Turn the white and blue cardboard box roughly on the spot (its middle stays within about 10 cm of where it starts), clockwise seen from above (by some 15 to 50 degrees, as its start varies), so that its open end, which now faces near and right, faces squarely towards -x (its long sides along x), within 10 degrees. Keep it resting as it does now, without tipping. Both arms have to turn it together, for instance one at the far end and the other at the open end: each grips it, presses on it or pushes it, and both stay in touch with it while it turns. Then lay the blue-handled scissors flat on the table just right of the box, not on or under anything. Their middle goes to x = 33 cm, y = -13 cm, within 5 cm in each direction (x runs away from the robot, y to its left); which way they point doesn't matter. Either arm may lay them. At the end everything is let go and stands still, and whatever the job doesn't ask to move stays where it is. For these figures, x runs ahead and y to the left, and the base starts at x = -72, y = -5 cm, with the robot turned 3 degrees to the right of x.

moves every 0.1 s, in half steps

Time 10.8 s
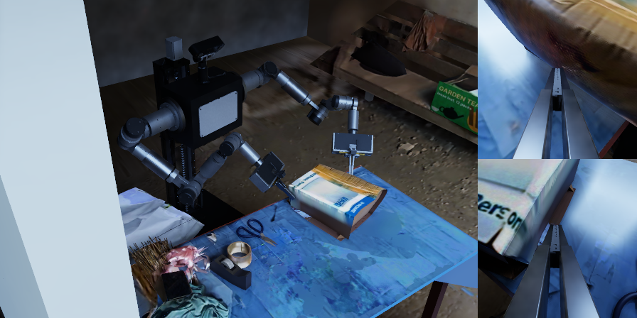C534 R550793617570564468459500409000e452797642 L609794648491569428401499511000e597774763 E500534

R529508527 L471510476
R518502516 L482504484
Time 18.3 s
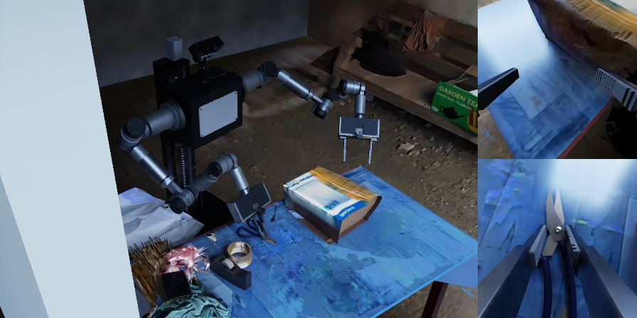C534 R521813585540583463432500427022e447799631 L616782662490569428401500513092e601768771 E500534

R503478497
R517466480
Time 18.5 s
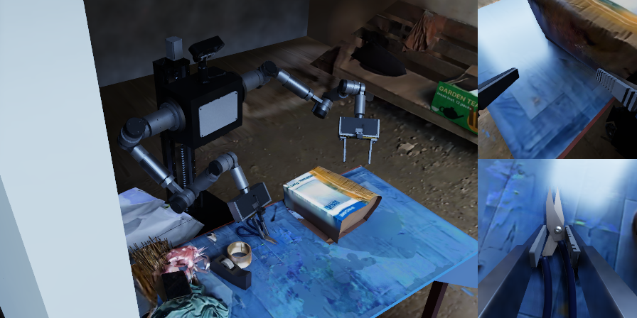C534 R522811584540584463432500427022e449798630 L616782662490569428401500513092e601768771 E500534

R533456462
R550460440
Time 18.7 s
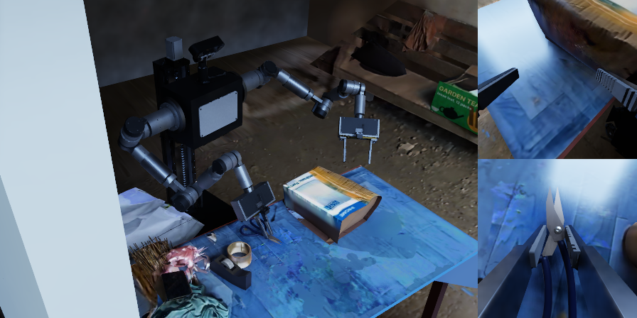C534 R526807579539584463431500427022e452793626 L616782662490569428401500513092e601768771 E500534

R563472424
R567488420
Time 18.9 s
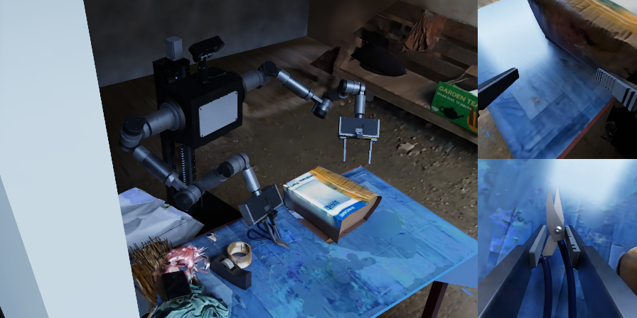C534 R533805571539584463431500427022e455787622 L616782662490569428401500513092e601768771 E500534

R567502423
R554516435
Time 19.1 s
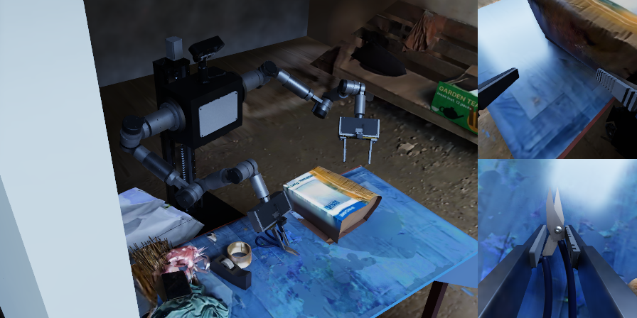C534 R539807563539584463432500427022e457781618 L616782662490569428401500513092e601768771 E500534

R544524448
R529530466e511478494
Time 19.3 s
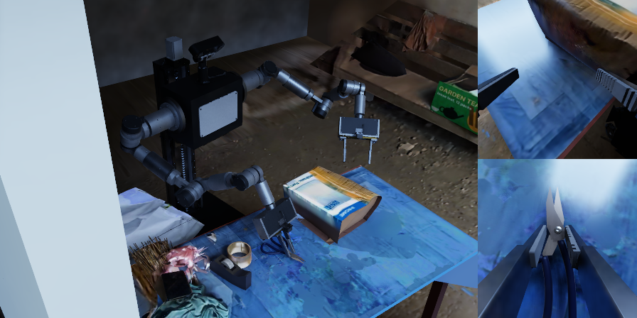C534 R543810559539584463432500427022e458779616 L616782662490569428401500513092e601768771 E500534

R514530480e506492503
R507520493
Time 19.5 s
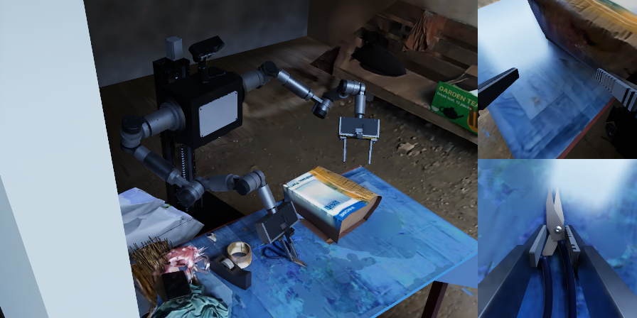C534 R545812557540584463432500427022e459778616 L616782662490569428401500513092e601768771 E500534

R501510499
hold
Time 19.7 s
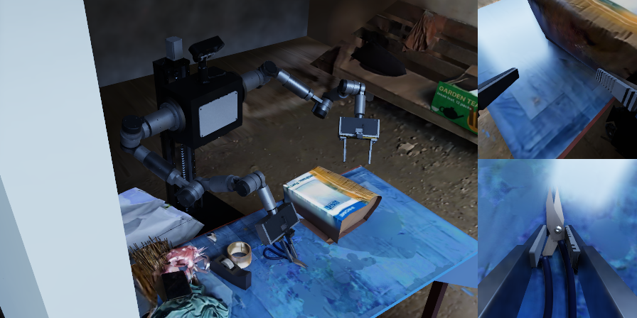C534 R545813557540583462432500427022e458779617 L616782662490569428401500513092e601768771 E500534

hold
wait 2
R500498500501500501518
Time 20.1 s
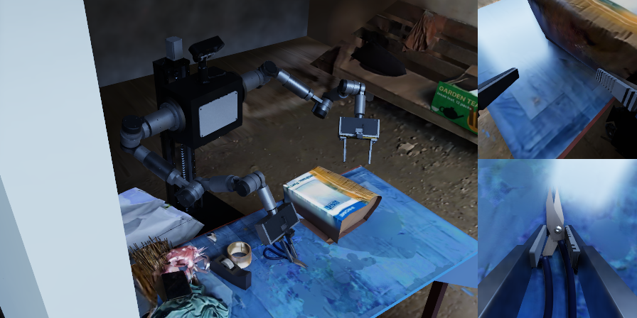C534 R545813557540584463432500427023e459779616 L616782662490569428401500513092e601768771 E500534

R500498500501500501518
R500500500500502500514
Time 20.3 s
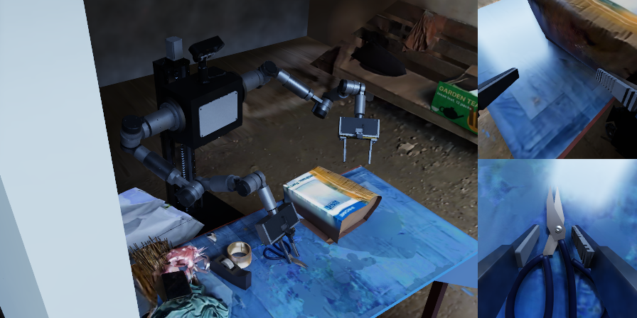C534 R545813557540584463431500427038e459778616 L616782662490569428401500513092e601768771 E500534

R500500500
hold
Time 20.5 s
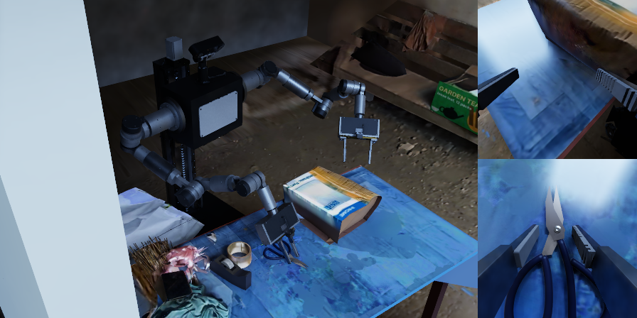C534 R545813557540584463431500427038e459778616 L616782662490569428401500513092e601768771 E500534

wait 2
R500488500
R499474501
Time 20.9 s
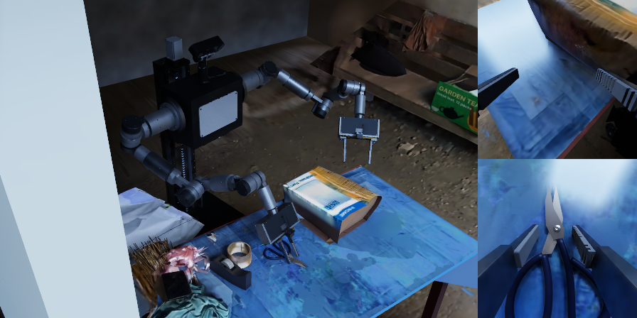C534 R544812557539584463431500428038e459778616 L616782662490569428401500513092e601768771 E500534

R487452504
R479438507
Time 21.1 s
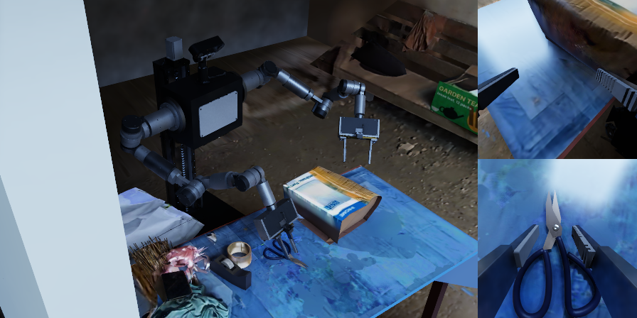C534 R543807558539584463431500428038e459776616 L616782662490569428401500513092e601768771 E500534

R465432512
R452430517
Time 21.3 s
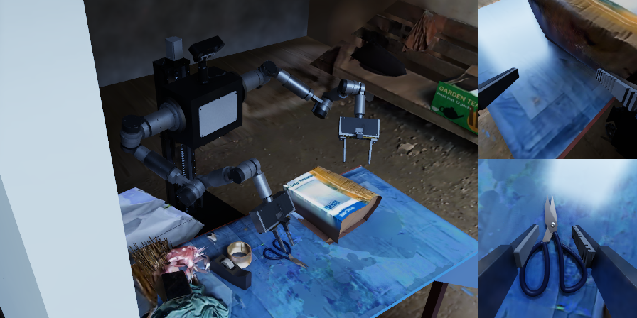C534 R539799560539584463431500427038e460776615 L616782662490569428401500513092e601768771 E500534

R452444514500500500540
R456456512500500500540
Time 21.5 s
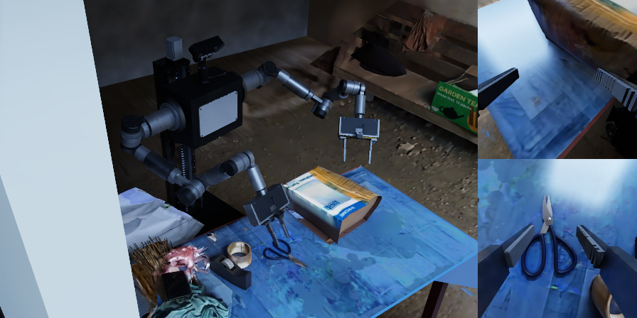C534 R534794561539584463431500427055e460776615 L616782662490569428401500513092e601768771 E500534

R466468511500500500540e504502510
R477478508500500500531e506500511
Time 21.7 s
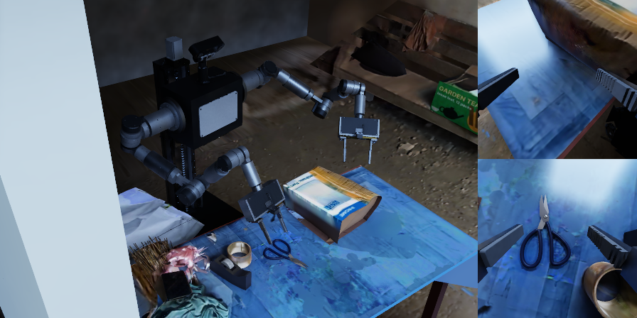C534 R530790562539584463431500427081e460776616 L616782662490569428401500513092e601768771 E500534

R489490506500500500518
R496498501500500500505
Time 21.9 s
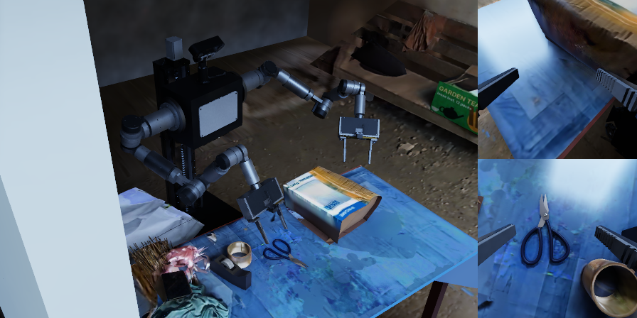C534 R529790562539584463431500427092e460776616 L616782662490569428401500513092e601768771 E500534

hold
hold
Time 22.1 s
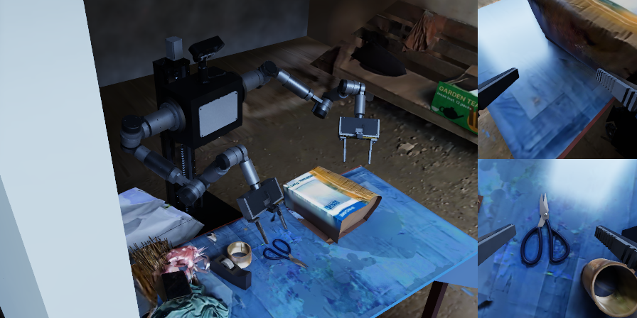C534 R529790562539584463431500427092e460776616 L616782662490569428401500513092e601768771 E500534

hold
hold
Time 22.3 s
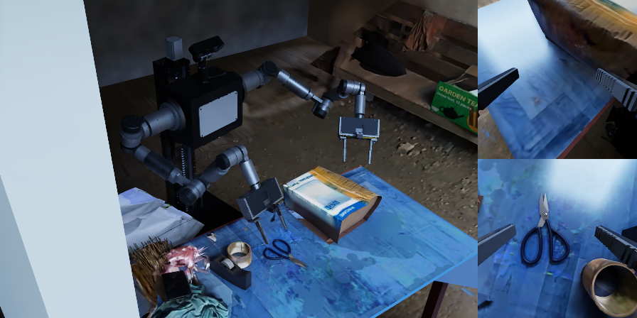C534 R529790562539584463431500427092e460776616 L616782662490569428401500513092e601768771 E500534

hold
hold
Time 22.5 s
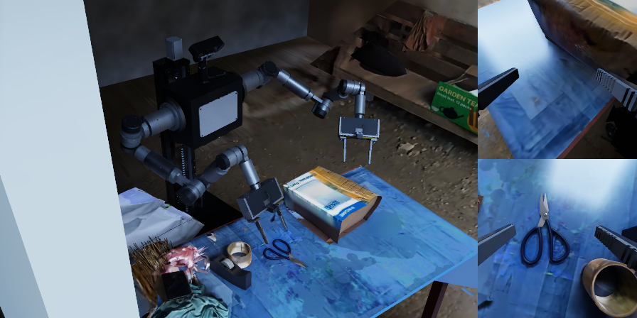C534 R529790562539584463431500427092e460776616 L616782662490569428401500513092e601768771 E500534

hold
hold
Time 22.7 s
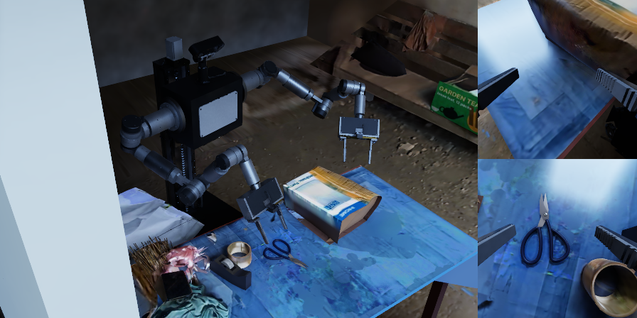C534 R529790562539584463431500427092e460776616 L616782662490569428401500513092e601768771 E500534

hold
hold
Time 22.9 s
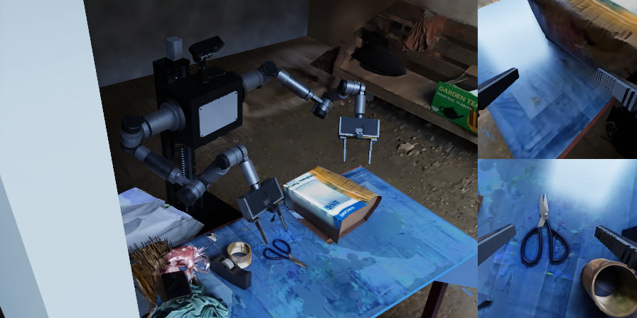C534 R529790562539584463431500427092e460776616 L616782662490569428401500513092e601768771 E500534

hold
hold
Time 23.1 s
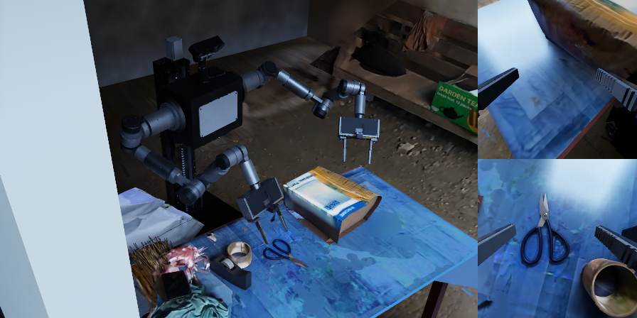C534 R529790562539584463431500427092e460776616 L616782662490569428401500513092e601768771 E500534

done
